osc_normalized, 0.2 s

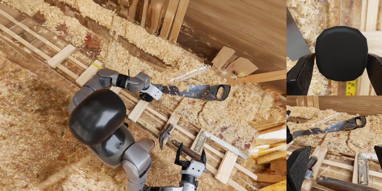R 163 -282 208, 89 36 -29, 36 -93 -4, 82. L 263 22 46, 0 -20 -98, -100 -6 1, 61. Camera 41 -133 952, 22 18 -96, 63 -77 0

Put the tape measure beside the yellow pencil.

[0.000, 0.000, 0.000, 0.000, 0.000, 0.000, -1.00, -0.001, 0.002, 0.076, -0.037, 0.002, -0.001, 0.52]
